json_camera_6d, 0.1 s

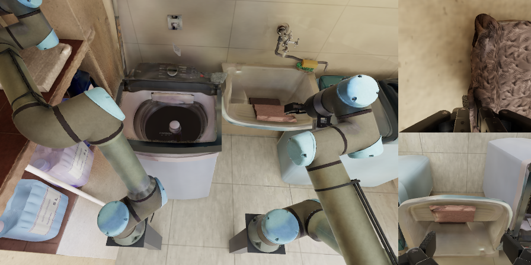R 374 -74 812, -1 7 100, -100 -6 0, 88. L -818 -404 726, -97 6 23, 22 53 82, 10. Camera 1059, 2 -52 -85
{"right": {"position": [0.374, -0.074, 0.812], "rotation": [-0.057, 0.996, -0.072, -0.998, -0.058, -0.004], "gripper": 0.088}, "left": {"position": [-0.818, -0.404, 0.726], "rotation": [0.069, -0.847, 0.527, 0.223, 0.528, 0.819], "gripper": 0.010}}

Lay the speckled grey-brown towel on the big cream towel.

{"right": {"position": [0.374, -0.074, 0.812], "rotation": [-0.057, 0.996, -0.072, -0.998, -0.058, -0.004], "gripper": 0.088}, "left": {"position": [-0.810, -0.404, 0.734], "rotation": [0.086, -0.847, 0.525, 0.256, 0.528, 0.810], "gripper": 0.000}}
